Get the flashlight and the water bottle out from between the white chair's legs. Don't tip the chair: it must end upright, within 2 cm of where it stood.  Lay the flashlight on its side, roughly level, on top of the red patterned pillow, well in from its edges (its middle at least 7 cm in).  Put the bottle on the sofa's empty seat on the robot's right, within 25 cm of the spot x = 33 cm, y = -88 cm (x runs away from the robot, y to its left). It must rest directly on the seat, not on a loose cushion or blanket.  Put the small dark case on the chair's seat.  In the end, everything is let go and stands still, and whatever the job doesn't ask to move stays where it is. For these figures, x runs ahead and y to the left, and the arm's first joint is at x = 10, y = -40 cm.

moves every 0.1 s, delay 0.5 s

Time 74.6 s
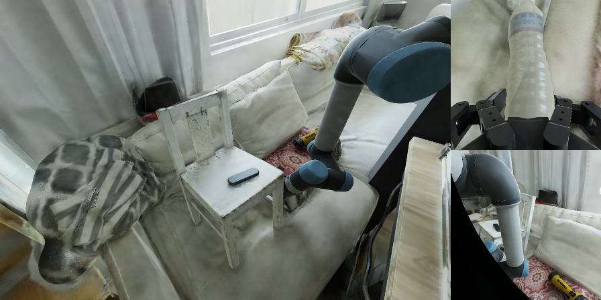C543 R542693370470591527542487590056

R523459498491490496490
R528454499490489497490
R532449498488487497490
R536447498487486498490
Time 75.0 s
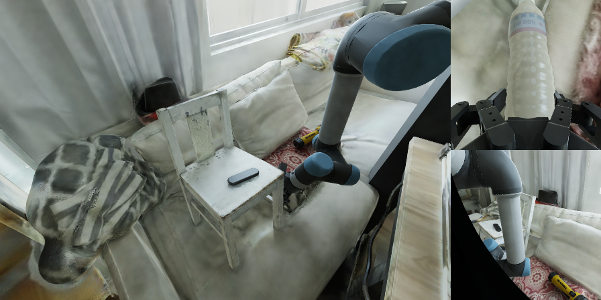C543 R546688370472593524536487593056

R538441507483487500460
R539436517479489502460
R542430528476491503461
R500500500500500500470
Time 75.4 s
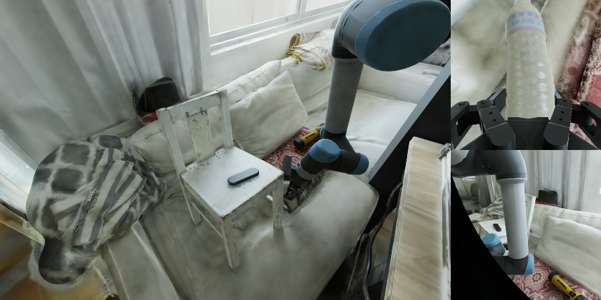C543 R553679370475596514527493596054

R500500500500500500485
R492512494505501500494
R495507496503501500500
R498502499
